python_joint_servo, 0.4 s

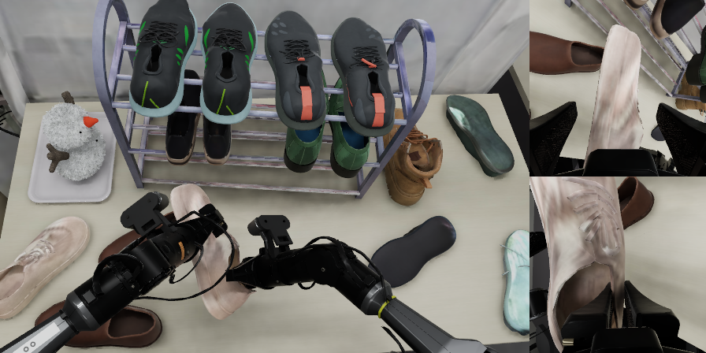R joints 35 77 -51 36 43 5, 202 -30 200, 14 61 -78, 21 -79 -58, 13. L joints -49 82 -70 13 54 -85, 260 55 263, 48 -25 -84, 41 -78 46, 99. Camera -3 6 1046, 43 -10 -90, -5 -99 9
right.servo_j([0.619, 1.348, -0.890, 0.620, 0.749, 0.090])
right.gripper.move(0.013)
left.servo_j([-0.857, 1.439, -1.229, 0.222, 0.938, -1.483])
left.gripper.move(0.099)

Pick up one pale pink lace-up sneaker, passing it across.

right.gripper.move(0.000)
left.servo_j([-0.837, 1.511, -1.207, 0.203, 0.862, -1.474])
left.gripper.move(0.100)
